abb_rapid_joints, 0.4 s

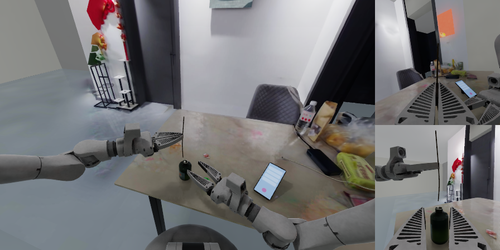R joints -19 -55 -126 -95 38 58 -32, 315 -8 118, 69 72 1, 72 -69 -3, 61. L joints 8 69 107 -90 -69 -46 -38, 375 59 243, 32 -95 -2, -94 -32 -13, 2. Base. Camera -117 25 629, 83 0 -56, 1 -100 0
T_ROB_R: MoveAbsJ [-19.3,-54.6,-125.9,-95.1,37.9,57.9,-32.2], vmax, fine, tool0;
T_ROB_R: g_MoveTo 60.7;
T_ROB_L: MoveAbsJ [7.6,68.6,107.0,-89.7,-68.7,-46.2,-37.8], vmax, fine, tool0;
T_ROB_L: g_MoveTo 2.4;
Set_base [0.0,0.0,0.0];

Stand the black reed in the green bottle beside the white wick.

T_ROB_R: g_MoveTo 62.4;
T_ROB_L: MoveAbsJ [9.4,67.4,107.2,-89.2,-70.3,-47.2,-36.5], vmax, fine, tool0;
T_ROB_L: g_MoveTo 0.6;
